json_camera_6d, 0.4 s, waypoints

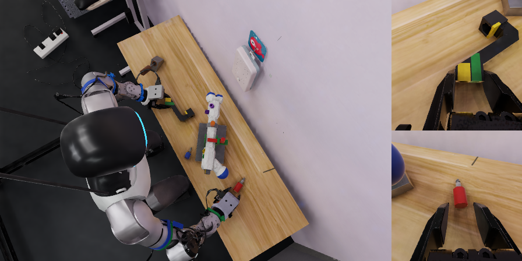R 137 225 1018, 59 -50 64, 75 64 -19, 37. L -112 -113 1127, 78 17 61, -4 98 -22, 36. Camera 1067, 0 -27 -96
{"right": {"position": [0.137, 0.225, 1.018], "rotation": [0.318, -0.588, -0.744, 0.746, 0.640, -0.186], "gripper": 0.037}, "left": {"position": [-0.112, -0.113, 1.127], "rotation": [0.627, -0.147, -0.765, -0.039, 0.975, -0.219], "gripper": 0.036}}

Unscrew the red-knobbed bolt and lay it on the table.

{"right": {"position": [0.136, 0.225, 1.018], "rotation": [0.319, -0.587, -0.744, 0.746, 0.640, -0.186], "gripper": 0.037}, "left": {"position": [-0.114, -0.112, 1.127], "rotation": [0.630, -0.142, -0.763, -0.045, 0.975, -0.218], "gripper": 0.000}}
